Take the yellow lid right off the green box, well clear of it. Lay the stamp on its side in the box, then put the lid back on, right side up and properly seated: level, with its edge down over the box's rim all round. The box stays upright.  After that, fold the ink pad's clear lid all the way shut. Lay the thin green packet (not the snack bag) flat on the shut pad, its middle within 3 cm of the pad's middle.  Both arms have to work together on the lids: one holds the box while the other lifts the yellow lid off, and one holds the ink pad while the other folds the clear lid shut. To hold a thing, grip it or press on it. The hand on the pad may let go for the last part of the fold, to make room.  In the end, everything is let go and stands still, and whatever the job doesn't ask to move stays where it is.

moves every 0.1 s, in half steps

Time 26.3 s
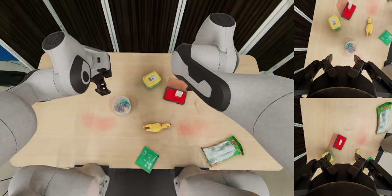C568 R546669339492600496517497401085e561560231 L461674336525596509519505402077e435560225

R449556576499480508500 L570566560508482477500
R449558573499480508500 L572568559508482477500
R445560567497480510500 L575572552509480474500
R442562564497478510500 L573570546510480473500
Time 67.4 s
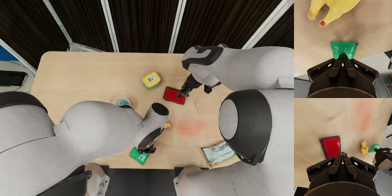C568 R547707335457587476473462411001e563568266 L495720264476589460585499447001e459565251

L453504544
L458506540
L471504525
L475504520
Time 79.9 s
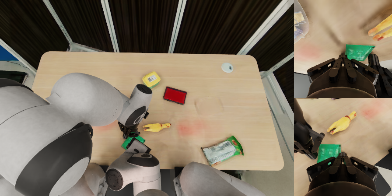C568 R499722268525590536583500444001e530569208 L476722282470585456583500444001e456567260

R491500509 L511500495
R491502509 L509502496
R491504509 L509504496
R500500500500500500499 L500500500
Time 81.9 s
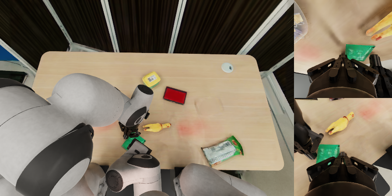C568 R500722267526590536582499442001e531569208 L477722282470585456582500443001e456567260

R497502502
R495500503
R495500506 L500500500
R495500506 L503500498
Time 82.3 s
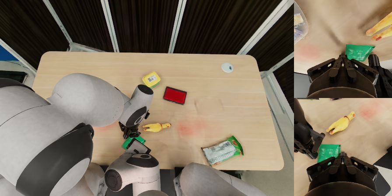C568 R499722268526590536582499442001e530569208 L477722282469585456582500443001e456567260

R495500506 L507500495
R491500509 L508500494
R491500509 L508500494
R490498507 L508500494
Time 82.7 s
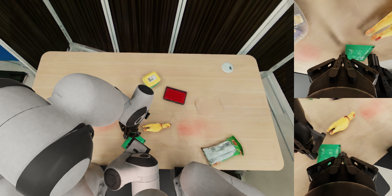C568 R499722268527590535582498442001e530569208 L477722282469585457582500443001e456567260

R492498506 L508500494
R492498506 L508500494
R492498506 L508500494
R492498506 L508500494
R492498506 L508500494
R492498506 L508500494
R492498506 L508500494
R492498506 L508500494
R492492506 L508494494
R490486507 L510488493
R490474507 L509476491
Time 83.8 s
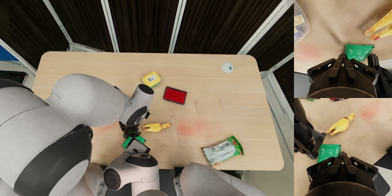C568 R499721269527589536582499442001e532568208 L477721282469585457582500442001e456567259

R489466505 L507468490
R491460509 L508460494
R492460513 L510460497
R499452526 L515452511
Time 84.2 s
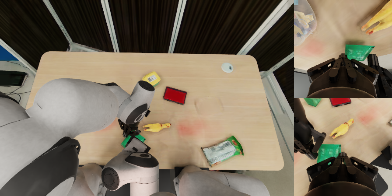C568 R499714270527589535582498442001e540566207 L477713283469585457582501442001e452564254

R503442535 L521444522
R512454551 L531456537
R519472558 L539476544
R526490567 L545496552
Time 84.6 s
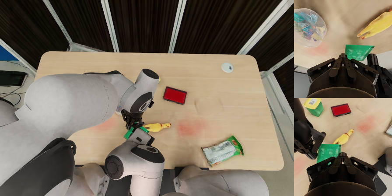C568 R503707278528589536581498442001e546565203 L481706291469585457582501443001e451564253

R525494569 L543498553
R523494567 L542498551
R524496564 L543500550
R524496564 L545500549
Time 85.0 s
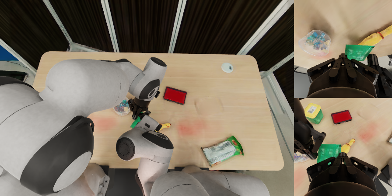C568 R511706290528589535581498442001e542565208 L488706304469585457582501443001e456568262

R523496567 L543500550
R523496567 L543500550
R522496565e483494552 L543500550
R525496563e487494554 L547500548
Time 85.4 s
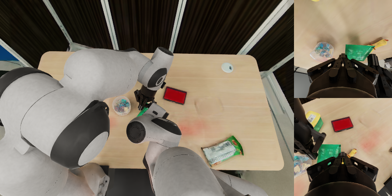C568 R519706304527589535581498442001e537564217 L497706318469585457582501443001e462574271

R525496563 L548498549
R530496562 L551498547
R530498562 L553498546
R534498557 L555500542
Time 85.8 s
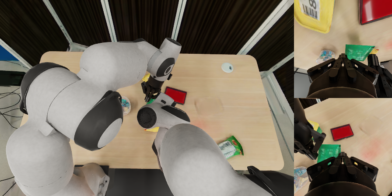C568 R528706316527589535581498442001e534564227 L505706329469585457582501443001e466581278

R535496556 L558498542
R539496551 L563498536
R542498549 L566498534
R548498542e511500546 L570500526
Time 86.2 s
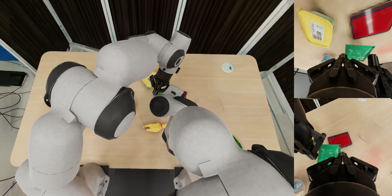C568 R539706325527589535581498442001e534564236 L516706339469585457582501442001e472590285

R550498538e514498544 L572498522
R550502538 L574502521
R550504538 L574506524
R541520540 L564520523
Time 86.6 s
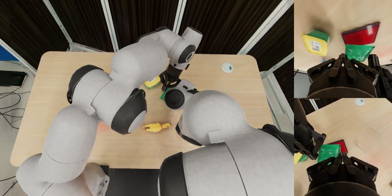C568 R550707331527590535581498442001e535565244 L527707344469585457582501442001e478600289

R534532540 L557532525
R517538534 L541536520
R508532529 L531530512
R493516517 L518510502
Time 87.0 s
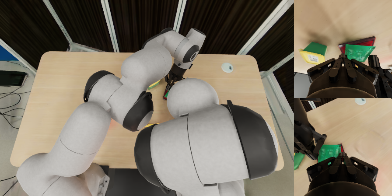C568 R557714336527590535582498442001e525573256 L534715350469584457582501443001e483614293

R491504511 L514498495
R489496505 L513492491
R489496505 L513492491
R489496505 L513494491
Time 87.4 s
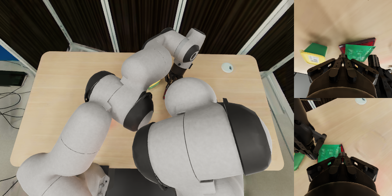C568 R557715337527590535582498442001e523574258 L534715350469585457582501443001e483615294

R489498505 L513496491
R489498505 L513496491
R489498505 L513496491
R493508500 L515506487
R496520498 L516516484
R494522499 L515518487
R493514505 L513510491
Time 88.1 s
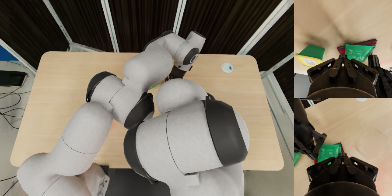C568 R557718336527590535582498442001e519578260 L535718349468584457582501442001e484616294

R490504507 L511500495
R493504507 L513500493
R500502500 L507500495
R507500495 L500498500
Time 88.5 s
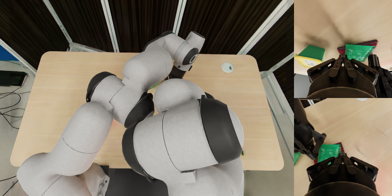C568 R557719336527590535582499442001e518579261 L534719349468584457582501443001e484617294

R513496491 L492494506
R518494487 L485490510
R517482490 L485480510
R516470491 L489468505
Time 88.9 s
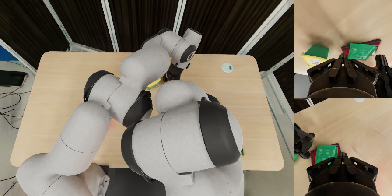C568 R561717334526590536582499442001e521577259 L531716352469585456582500443001e482615294

R514460502493502505499 L481460494
R517460513489502508499 L471458484
R527438525484500512540e797410452 L454442481500502500540
R535424522482498513540 L448426483502502499540
